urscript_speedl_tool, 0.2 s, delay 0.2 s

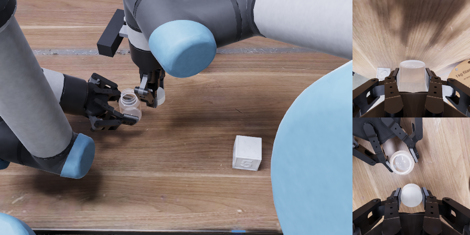R -44 592 463, 0 100 0, 29 0 96, 34. L -103 651 462, 81 57 14, -17 0 99, 41. Camera 722, 0 83 56, 100 0 0

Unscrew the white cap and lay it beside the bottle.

speedl(in_tool([-0.009, 0.002, 0.058, -0.03, 0.01, -0.03]), a=5) # right
rq_move(254) # right
speedl(in_tool([0.013, -0.001, 0.009, 0.00, 0.00, 0.00]), a=5) # left
rq_move(250) # left
